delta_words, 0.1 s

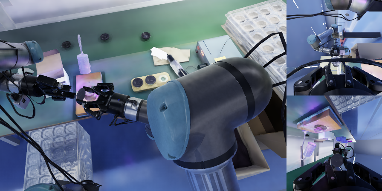R -237 577 343, -95 3 31, -31 -1 -95, 49. L -287 577 357, 98 1 -20, 0 100 0, 45. Camera 751, -3 86 50, 100 4 0

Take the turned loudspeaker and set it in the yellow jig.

R right 11 up 8 near 4 tipnear 3 tipright 11 close 40 L left 12 up 8 away 3 tipaway 0 open 1
